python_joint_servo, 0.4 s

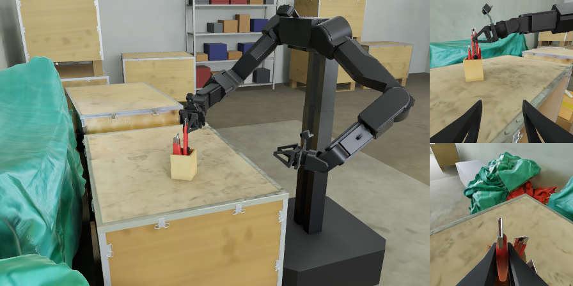R joints -48 1 59 -53 -38 13 12, 691 150 182, 53 78 -32, 83 -55 1, 13. L joints -21 -51 -21 83 23 -26 51, 375 303 109, 71 -70 8, -70 -71 0, 49. Torso joints 51. Base. Camera 1047 1470 628, -32 -88 -34, -94 34 0
right.servo_j([-0.832, 0.018, 1.035, -0.926, -0.663, 0.232, 0.212])
right.gripper.move(0.013)
left.servo_j([-0.360, -0.896, -0.361, 1.453, 0.403, -0.452, 0.894])
left.gripper.move(0.049)
torso.move(0.051)
base.move(0.000, 0.000, 0.000)

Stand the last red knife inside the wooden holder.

right.servo_j([-0.819, -0.001, 1.055, -0.844, -0.641, 0.252, 0.137])
right.gripper.move(0.000)
left.gripper.move(0.050)
base.move(0.000, 0.000, -0.001)
